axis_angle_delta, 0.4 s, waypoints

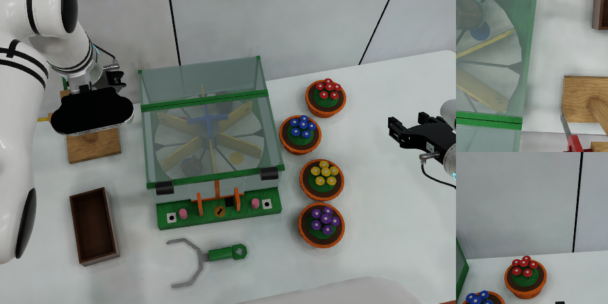R 387 -323 157, 77 -1 -64, -1 -100 0, 45. L 542 164 151, 31 1 -95, -5 100 0, 7. Camera 103 35 782, 42 -8 -90, -19 -98 0

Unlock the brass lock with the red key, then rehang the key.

right position: -0.7 1.1 -0.1; rotation: -0.03 0.02 1.00 1.8; gripper: 4.4
left position: 0.1 0.0 0.3; rotation: -0.28 -0.92 0.26 0.1; gripper: 0.0
